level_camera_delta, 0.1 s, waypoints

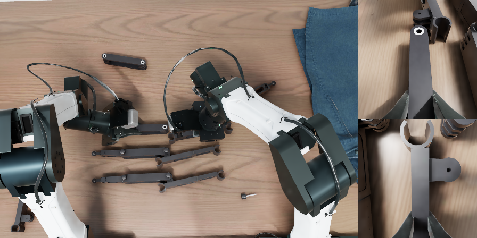R 28 881 279, -33 94 -6, -19 0 98, 11. L -131 882 289, 81 59 2, 4 -1 -100, 19. Camera 907, -2 94 34, 100 2 0

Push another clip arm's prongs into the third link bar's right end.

R493491501500499500489 L499500500501501501492
